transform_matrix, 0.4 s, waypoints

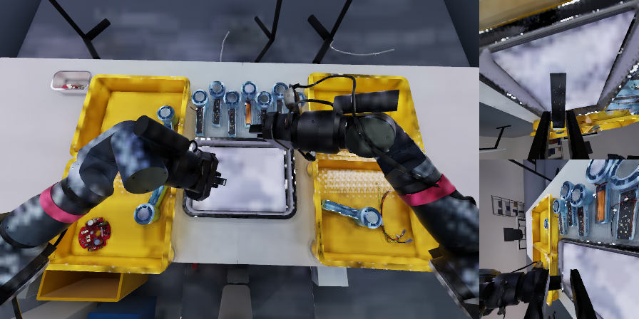R 347 -48 170, 24 79 -56, 3 -58 -81, 28. L 232 61 91, 0 -43 -90, 97 -22 10, 19. Camera 137 -11 622, 28 1 -96, 3 -100 0
right matrix: 0.970 0.026 0.240 0.347 -0.180 -0.583 0.792 -0.048 0.161 -0.812 -0.561 0.170; gripper: 0.028
left matrix: 0.245 0.970 -0.003 0.232 0.873 -0.222 -0.434 0.061 -0.421 0.104 -0.901 0.091; gripper: 0.019

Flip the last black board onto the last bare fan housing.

right matrix: 0.976 -0.002 0.217 0.304 -0.215 -0.115 0.970 -0.034 0.023 -0.993 -0.112 0.221; gripper: 0.027
left matrix: -0.262 0.965 0.000 0.261 0.696 0.189 -0.692 0.049 -0.668 -0.181 -0.722 0.132; gripper: 0.000
